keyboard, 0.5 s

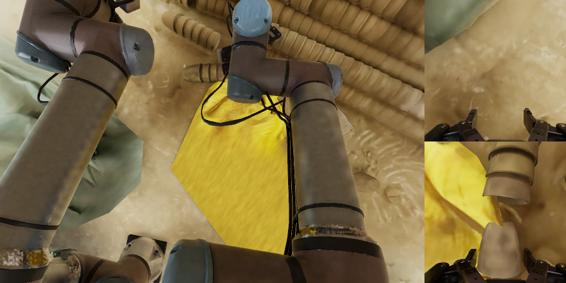R 67 715 261, 9 100 2, -13 -1 99, 72. L -291 604 290, 0 100 -1, -30 1 95, 72. Camera 744, -9 100 4, 100 9 0

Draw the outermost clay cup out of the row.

R> d4 f2 w1
